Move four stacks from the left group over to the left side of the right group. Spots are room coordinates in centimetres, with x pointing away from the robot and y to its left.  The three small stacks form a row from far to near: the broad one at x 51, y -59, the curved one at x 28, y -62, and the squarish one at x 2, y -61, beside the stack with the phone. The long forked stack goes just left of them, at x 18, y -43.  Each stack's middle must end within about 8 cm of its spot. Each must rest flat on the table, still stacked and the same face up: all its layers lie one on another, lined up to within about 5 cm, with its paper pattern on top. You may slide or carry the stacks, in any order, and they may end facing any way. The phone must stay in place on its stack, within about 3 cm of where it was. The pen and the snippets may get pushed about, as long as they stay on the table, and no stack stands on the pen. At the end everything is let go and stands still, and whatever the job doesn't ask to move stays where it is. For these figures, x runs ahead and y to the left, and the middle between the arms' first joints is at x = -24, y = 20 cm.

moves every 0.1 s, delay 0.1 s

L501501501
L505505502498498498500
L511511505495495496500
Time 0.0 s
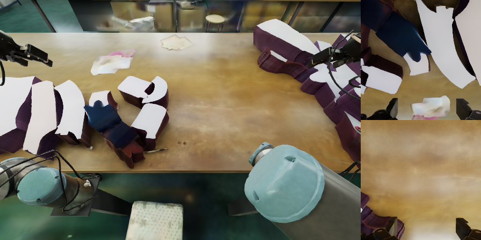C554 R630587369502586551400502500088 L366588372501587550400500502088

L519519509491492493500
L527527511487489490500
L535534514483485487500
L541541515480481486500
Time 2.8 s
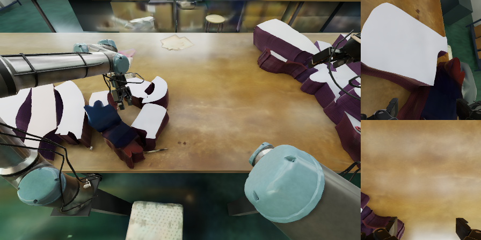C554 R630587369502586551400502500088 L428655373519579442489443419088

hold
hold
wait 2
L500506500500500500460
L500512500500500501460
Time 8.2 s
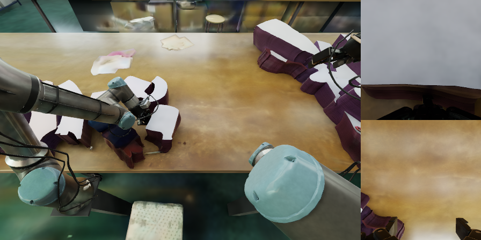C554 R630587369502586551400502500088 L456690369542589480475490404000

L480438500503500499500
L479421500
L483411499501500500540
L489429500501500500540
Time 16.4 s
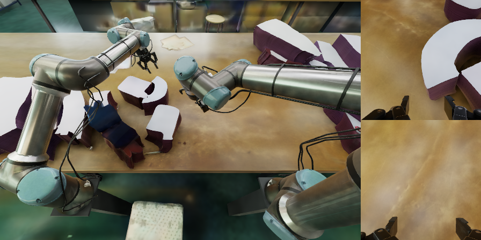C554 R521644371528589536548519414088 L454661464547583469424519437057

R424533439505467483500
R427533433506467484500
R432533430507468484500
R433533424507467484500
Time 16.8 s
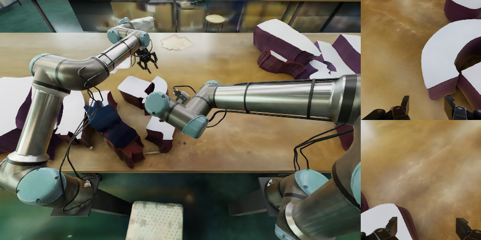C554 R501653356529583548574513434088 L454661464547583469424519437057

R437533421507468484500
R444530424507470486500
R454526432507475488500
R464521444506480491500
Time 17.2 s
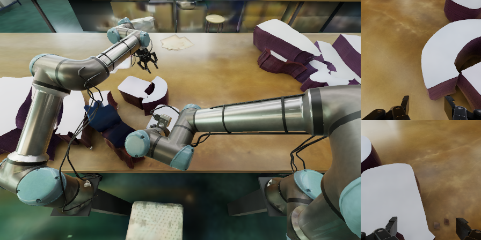C554 R486660338525577559590505456088 L454661464547583469424519437057

R475515458505485493500
R484509473503490496500
R491505484502494498500
R495503492501497499500
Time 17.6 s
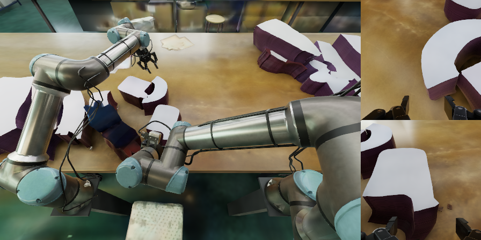C554 R478664327521572566595501470088 L454661464547583469424519437057

R498502496
R499501498
hold
hold
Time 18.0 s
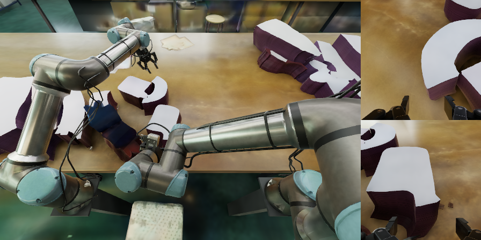C554 R478665325520572566596500471088 L454661464547583469424519437057

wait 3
R501506502500500500487
R501511504500500500487
R502517505500500500487
R503521506
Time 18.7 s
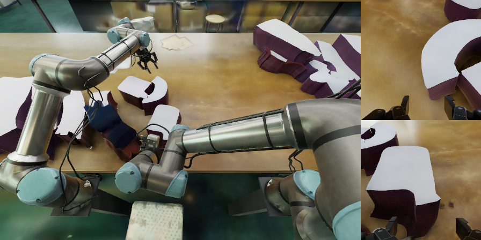C554 R478666326520572566596500471081 L454661464547583469424519437057

R503523507500500500493
R503524507
R503521506
R503521506
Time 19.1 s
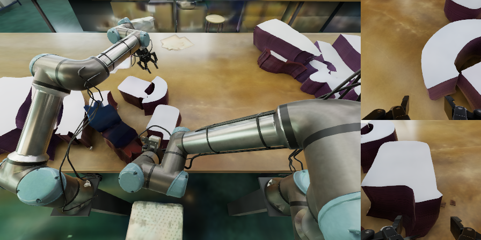C554 R478671327520572566596500471075 L454661464547583469424519437057

R503521506
R503522506
R503523506
R503523506
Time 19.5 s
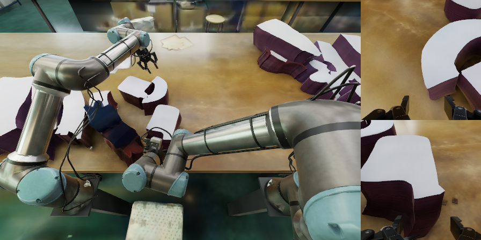C554 R479676328520572567596500471075 L454661464547583469424519437057

R503522506
R503520506
R502516505
R503514506
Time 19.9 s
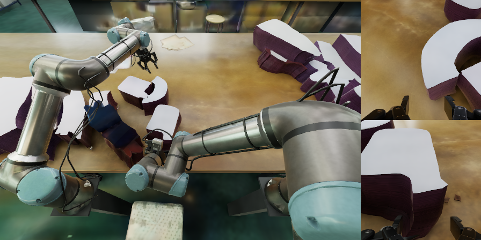C554 R479681329520572567596500471075 L454661464547583469424519437057

R503512507
R503510508
R503509508
R503508508
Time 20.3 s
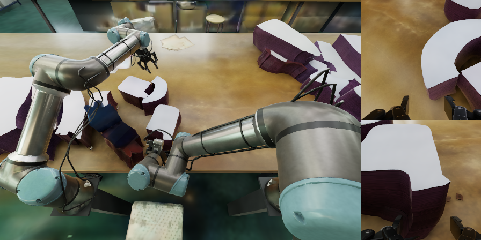C554 R480684331520572567596500471075 L454661464547583469424519437057

R503508507
R503507507
R502507506
R502506506
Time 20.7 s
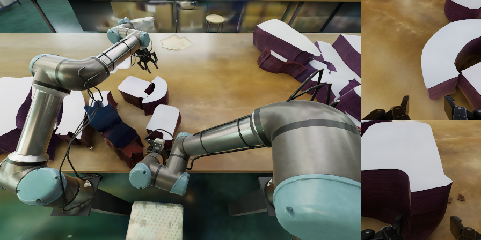C554 R480686332520572567596500471075 L454661464547583469424519437057

R502505505
R502505505
R502504505
R502504504
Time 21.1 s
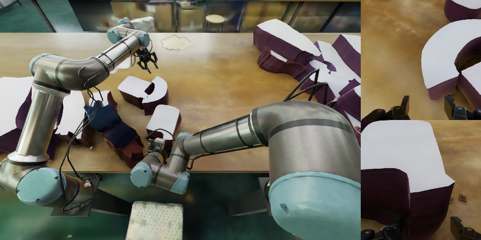C554 R480687334520572567596500471075 L454661464547583469424519437057

R502504504
R502504504
R502504504
R501504503
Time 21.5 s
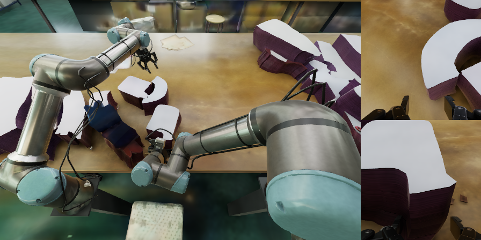C554 R481688334520572567596500471075 L454661464547583469424519437057

R501503503
R501503503
R501503503
R502503504
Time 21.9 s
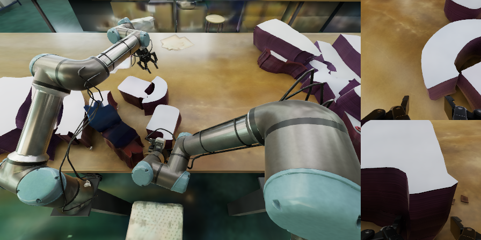C554 R481689335520572567596500471075 L454661464547583469424519437057

R502503504
R502503503499501500460
R501502502499501500460
R501502501499500500460
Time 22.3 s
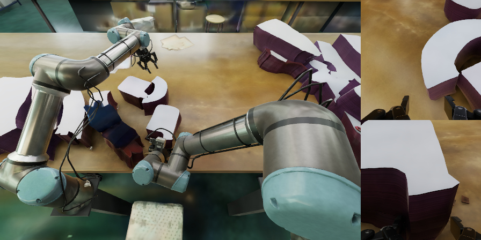C554 R481690336520572566596500471075 L454661464547583469424519437057

hold
R501501501500500500460
R501501500500500499460
R501501500500500499460
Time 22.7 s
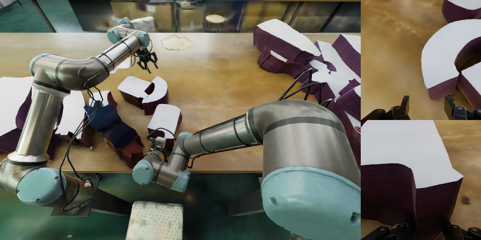C554 R481689336520572566596500471048 L454661464547583469424519437057

R501501500500500499460
R501501500500500500460
hold
hold
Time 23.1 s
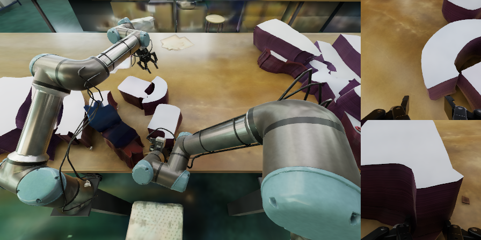C554 R481689336520572566596500471048 L454661464547583469424519437057

hold
hold
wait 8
R506501504500501500490 L500504499500500500474
R510501508500502500490 L500509499500500500474
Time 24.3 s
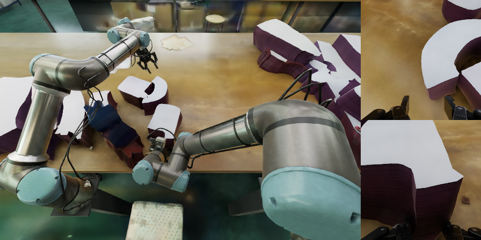C554 R481689336520572566596500471048 L454661464547583469424519437057

R514501512 L499514499500500500474
R518501515499503499490 L499516499
R519501517499503499490 L499518499499500501482
R520500517499503499490 L499519498
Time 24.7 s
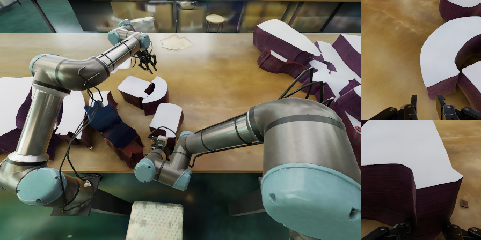C554 R483689338521572566595500470048 L454664464547583469424519437032

R520500517499503500490 L499520498
R520500516500503500490 L499521498
R520500516500503500490 L500521498
R520500516500503500490 L500521498499500501500
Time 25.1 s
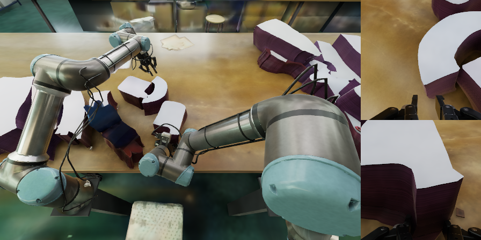C554 R488689343523572565594500467048 L453669463546583468424518437031

R520500517500503500490 L500521498
R520500517500504500490 L500522498
R520500517500504500490 L500522498499500502500
R520500517500504500490 L500522498
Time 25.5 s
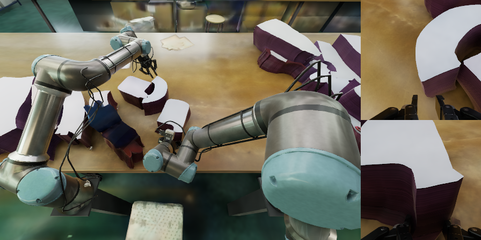C554 R493689347525572565594500465048 L453674463546583468424517437031

R520500517500503500490 L500522498
R519500517500503500490 L500521498
R520500517500503500490 L500521498499500501500
R520500517500503500490 L499521498
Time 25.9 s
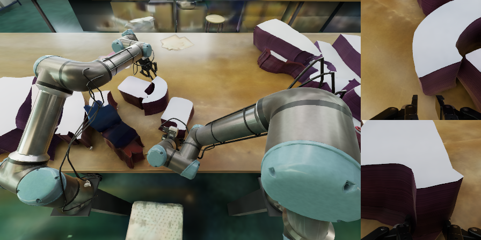C554 R497689350526572564593500463048 L453678463545583468424516437031

R520500517499504500490 L499521498
R520500517499504500490 L499521498498500501500
R520500516499504500490 L500521498
R520500516500504500490 L500522498
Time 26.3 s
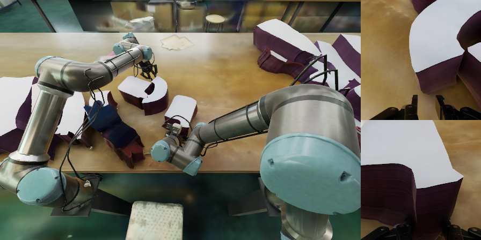C554 R502689354528572563591500460048 L453683462544583467424515437031

R521500516500504500490 L500521498
R520500516500503500490 L500521498499500501500
R520500516500503500490 L505516495498500502500
R520500516500504500490 L510512492
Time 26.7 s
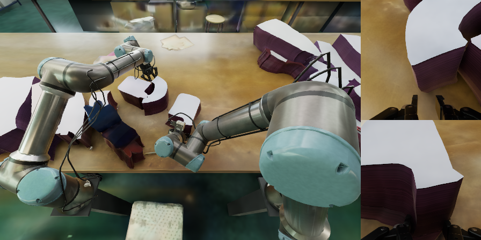C554 R506690358530572563590500457048 L453687462544583466424515437031

R520500516500504500490 L515507489497500501500
R520500516500504500490 L518505487497501501500
R521500516500504500490 L520503486496501501500
R521500516500504500490 L521502485496501501500
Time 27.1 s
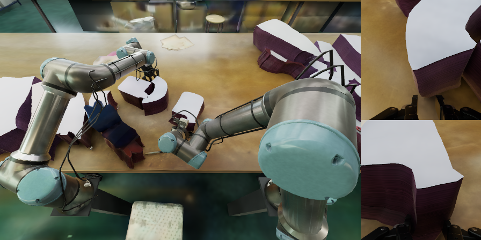C554 R511690362532572562589500454048 L456689460543583464424512437031

R521500516500504500490 L521502485496501501500
R520500515500504500490 L520502486496501501500
R520500515500504500490 L521502485497502501500
R521500515500504500490 L521502485497502501500
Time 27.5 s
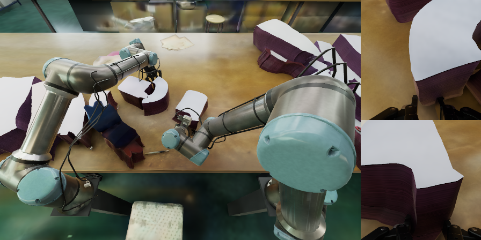C554 R515690365534572561588500452048 L460689457542582462423510437031

R521500515500505500490 L521502485497503501500
R521500515499505500490 L521502484497503502500
R521500515499505500490 L521502484497503502500
R522500515499505500490 L521502484498503502500
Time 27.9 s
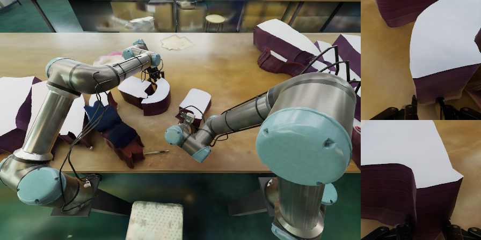C554 R519690369536572560586500449048 L465689453540582459422508438031

R522500515500505500490 L521502484498503502500
R521500514500504500490 L520502485498503502500
R521500514500505500490 L519502483498504502500
R521500514500505500490 L518501483498505502500
